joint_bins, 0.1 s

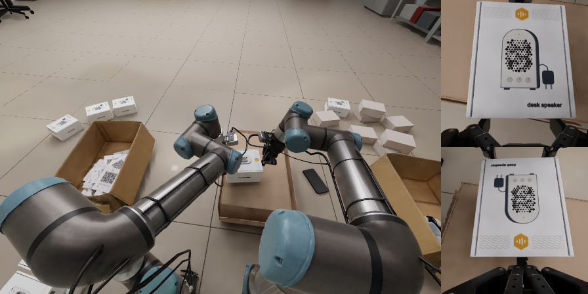R joints 78 -91 103 -96 -74 72, 484 -119 254, -3 28 -96, 100 9 0, 0. L joints 60 -93 109 -114 -101 -127, 465 57 243, 2 -23 -97, -99 -10 0, 88. Camera -87 50 948, 69 3 -72, 6 -100 1

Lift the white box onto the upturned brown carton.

125 127 129 128 128 127 1 126 130 127 128 128 128 255
